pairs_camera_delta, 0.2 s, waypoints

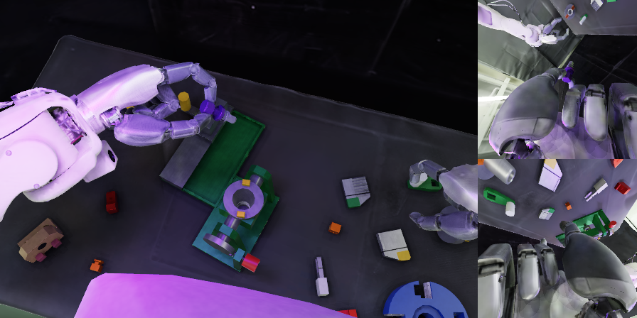R 301 67 672, -27 23 94, -16 95 -28, 50, tips -50 -63 202, -46 -122 202, -21 -75 99, -2 -79 92, 15 -87 82. L -40 -67 540, 89 24 39, 12 -94 32, 15, tips -42 85 194, -42 110 196, -20 75 102, 0 77 96, 19 83 84. Camera 796, 0 -40 -92

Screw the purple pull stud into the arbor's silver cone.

R: position x=+12 y=+5 z=+6 rotation rx=-0.9 ry=+1.5 rz=-1.2 grip=+2 thumb thumb_x=+0 thumb_y=-1 thumb_z=+0 index index_x=+0 index_y=+0 index_z=+0 | L: position x=+0 y=+0 z=+0 grip=-15 thumb thumb_x=+0 thumb_y=+0 thumb_z=+0 ring ring_x=+0 ring_y=+0 ring_z=+0
